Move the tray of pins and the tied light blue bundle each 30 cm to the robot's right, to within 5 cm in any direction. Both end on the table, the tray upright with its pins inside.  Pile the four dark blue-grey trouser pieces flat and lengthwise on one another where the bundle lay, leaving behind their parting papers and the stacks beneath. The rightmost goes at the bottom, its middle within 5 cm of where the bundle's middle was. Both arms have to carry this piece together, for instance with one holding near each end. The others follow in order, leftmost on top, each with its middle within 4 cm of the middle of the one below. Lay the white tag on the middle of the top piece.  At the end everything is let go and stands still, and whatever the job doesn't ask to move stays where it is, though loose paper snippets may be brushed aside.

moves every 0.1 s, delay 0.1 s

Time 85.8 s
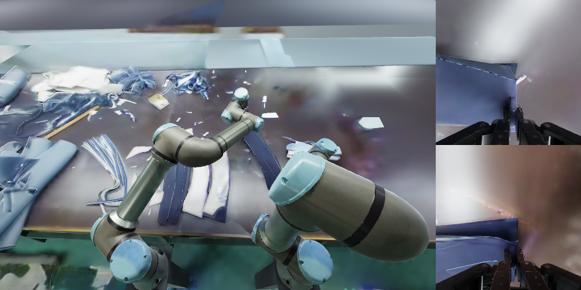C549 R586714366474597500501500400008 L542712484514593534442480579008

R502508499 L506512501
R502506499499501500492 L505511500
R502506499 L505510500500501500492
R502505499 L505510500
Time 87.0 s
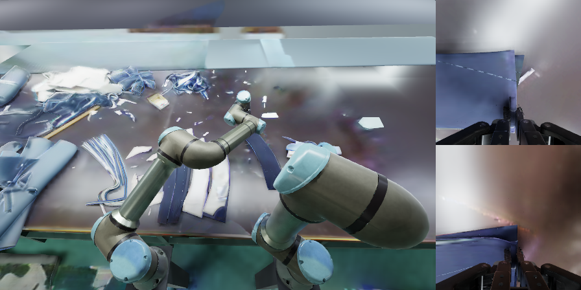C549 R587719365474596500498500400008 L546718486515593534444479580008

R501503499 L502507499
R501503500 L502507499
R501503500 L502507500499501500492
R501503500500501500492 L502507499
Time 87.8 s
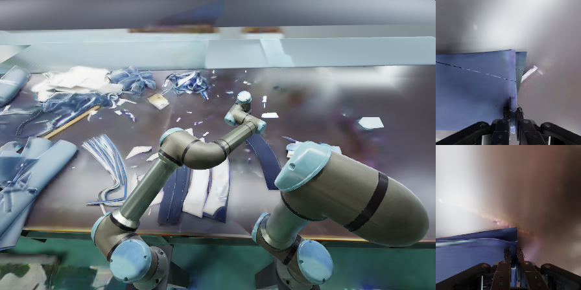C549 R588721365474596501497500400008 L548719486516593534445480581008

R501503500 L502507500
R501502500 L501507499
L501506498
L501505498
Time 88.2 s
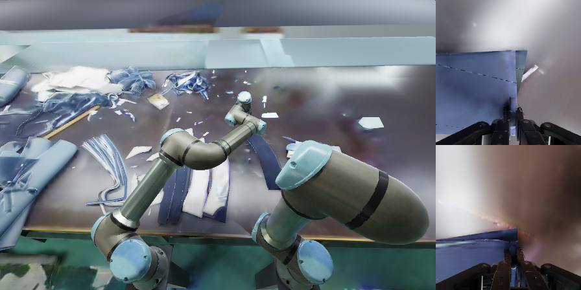C549 R588721365474596501497500400008 L548720487516593534445480581008

L501505498
L501504499
L500504499
L500503499
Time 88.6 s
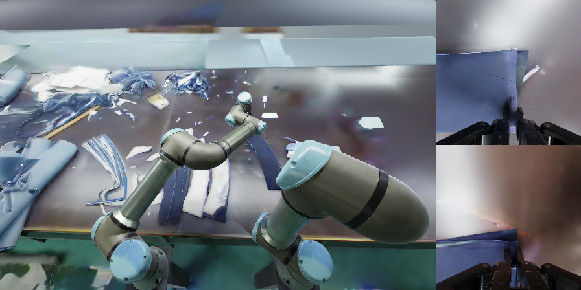C549 R588721365474596501497500400008 L548721487516593534445480581008

hold
hold
hold
hold
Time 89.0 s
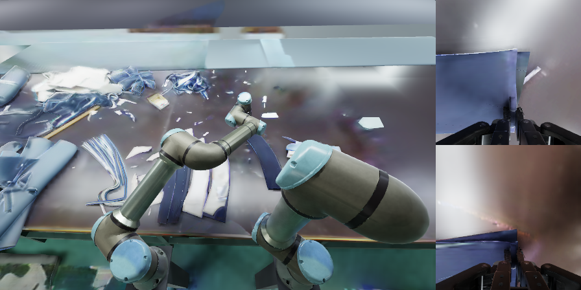C549 R588721365474596501497500400008 L548721486515593533445480581008

hold
hold
R500500500500501500523 L500500500500501500523
R500500500500501500523 L500500500500501500523
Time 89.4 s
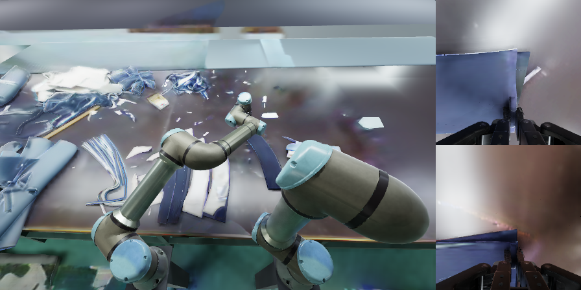C549 R588721365474596501497500400008 L548721486515593533445480581008

R500500500500501500523 L500500500500501500523
R500500500500500500510 L499500501500500500511
hold
hold
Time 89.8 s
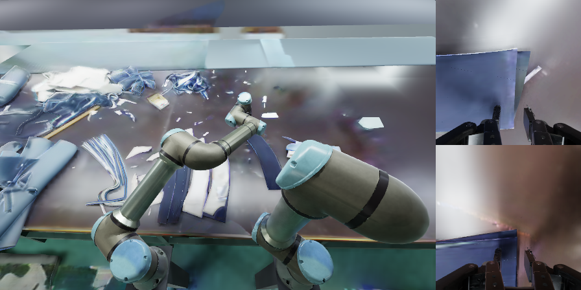C549 R588722365474596501496500400031 L548721486516593533445480581031

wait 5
R500494500 L500494500
R500488500 L500488500
R500483500 L500482500
R500483501 L501478500
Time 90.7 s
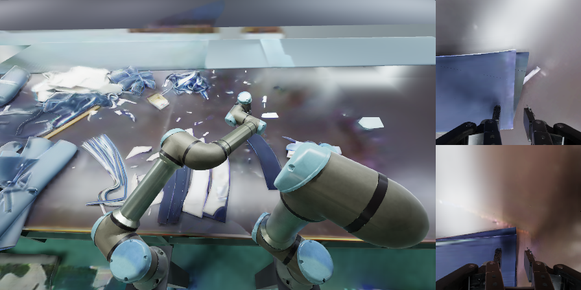C549 R588719365474596501496500400031 L548720486515593533446480582031

R500483501 L501478500
R500483501 L501479500
R500483500 L501478501
R500485500 L501481501
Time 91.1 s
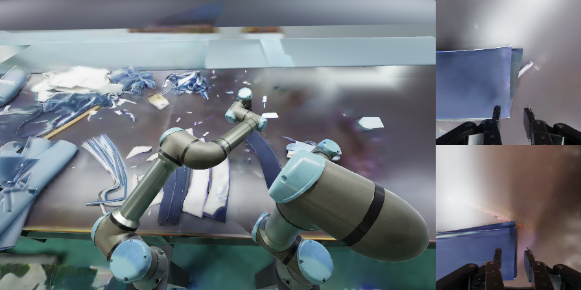C549 R588713365474596501496500400031 L548714486515593533446480582031

R500491500 L501487500
R500497501 L501492500
L501495500
L501495500
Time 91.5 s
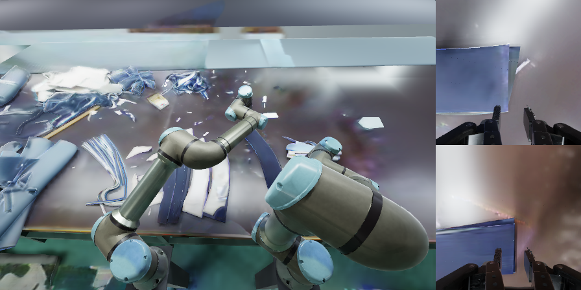C549 R588710365474596501496500400031 L548711486515593533445480581031

L501497500
L500497500
L501497500
L501497500
hold
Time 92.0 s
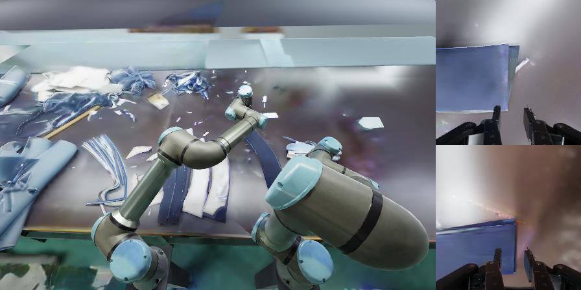C549 R588710365474596501496500400031 L548711486516593533445480581031

hold
hold
hold
L495500500
L483501502499502502500
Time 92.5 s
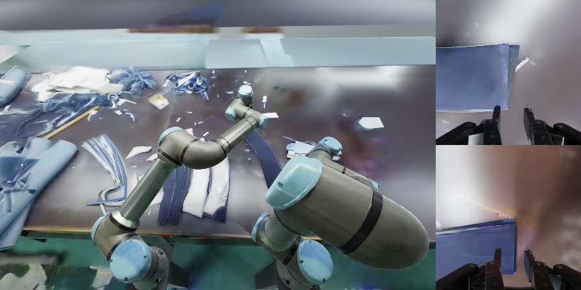C549 R588710365474596501496500400031 L548710486516593533445480581031

L464502504498505503500
L444503505496509504500
L427503503495512504500
L414503500494514505500
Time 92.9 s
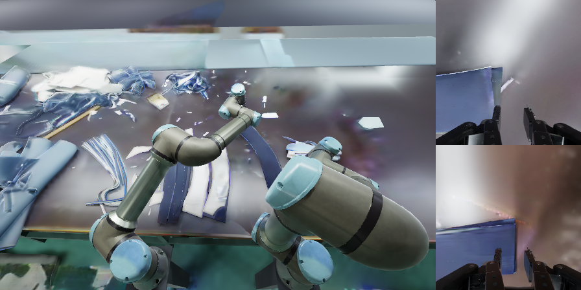C549 R588710365474596501496500400031 L535711487515595529452481586031

L404504495493515505500
L398504488492516503500
L395503480492517501500
L395503472493517500500
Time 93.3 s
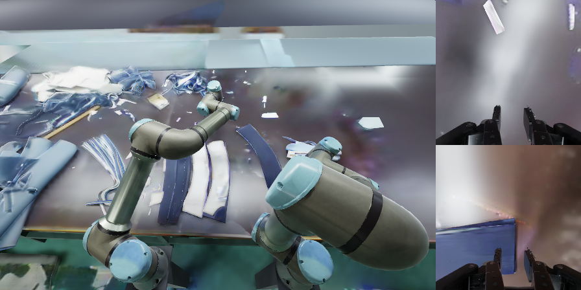C549 R588710365474596501496500400031 L500712484515597517471487595031

L398502466493517499500
L404502461494517498500
L413501458495516496500
L423501457496514496500
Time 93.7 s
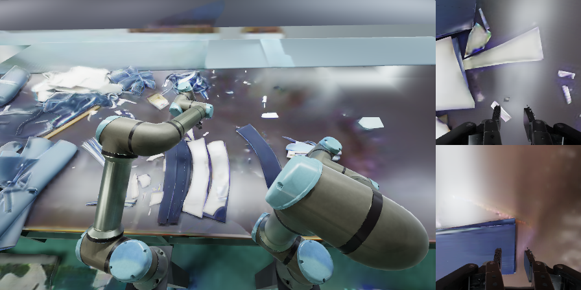C549 R588710365474596501496500400031 L464712471519598506492496600031

L436500460497512495500
L448501464497509496500
L462501472498507496500
L477501482499504498500
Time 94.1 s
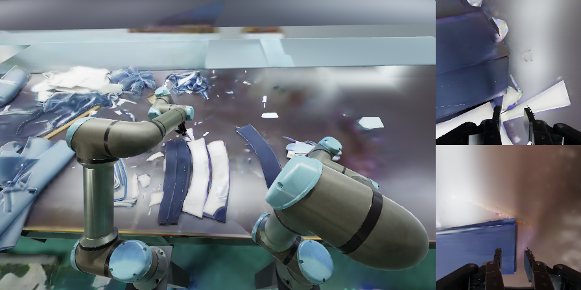C549 R588710365474596501496500400031 L442712457525597499506500600031

L490501492
L497501498
hold
hold
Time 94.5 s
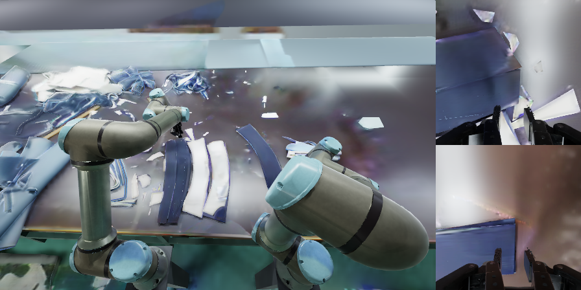C549 R588710365474596501496500400031 L438712454526597498509500600031

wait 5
R498500501
R492500504500500499500
R482500509499499498500
R470500514
R459500518499499498500
R449501520499500497500
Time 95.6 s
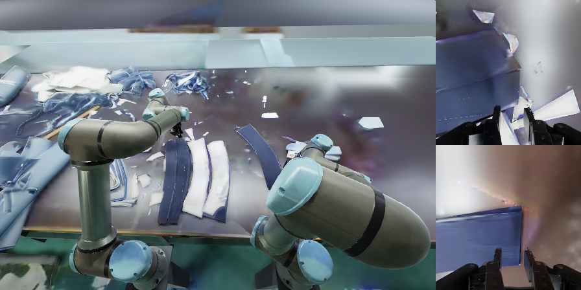C549 R580710369475597500497499400031 L438713454526597498509500600031

R438501520499500497500
R427501517499499497500
R417500512500499497500
R408501506501499497500
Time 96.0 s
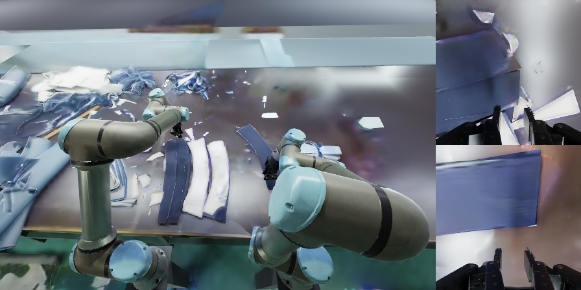C549 R557710375479598499498498400031 L438713454526597498509500600031

R401501498
R394501489
R391501479501499499500
R391502467
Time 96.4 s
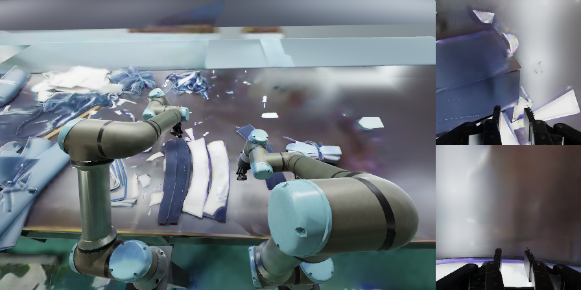C549 R520711374481598500498499400031 L438713454526597498509500600031

R393502456502499501500
R397501447
R404501439501500503500
R413502434500500503500
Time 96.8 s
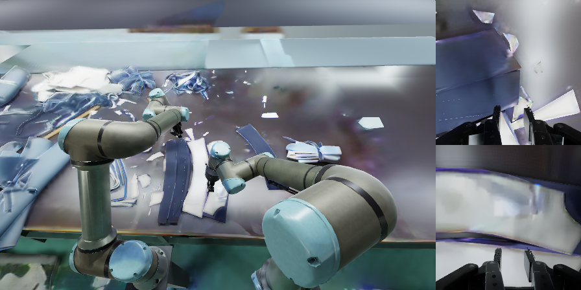C549 R481711357480598501499501400031 L438713454526597498509500600031

R425502432500500503500
R435502434499499503500
R447501439
R459501448499500502500
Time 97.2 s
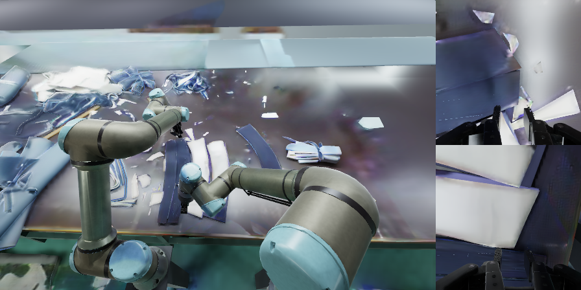C549 R454712333476597501500501400031 L438713454526597498509500600031

R472501460
R484501476500500501500
R493501489
R498500498
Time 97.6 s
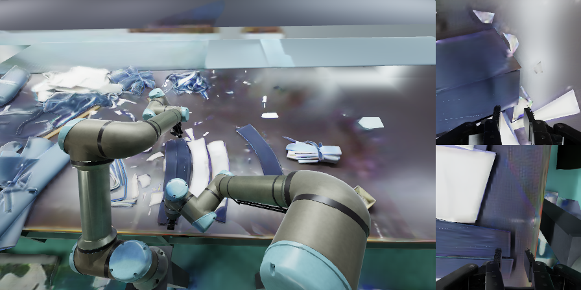C549 R445712319475597500500500400031 L438713454526597498509500600031

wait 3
R501504501 L500504500
R502508502 L500508501
R502511503 L500511501
R502510503 L499510501
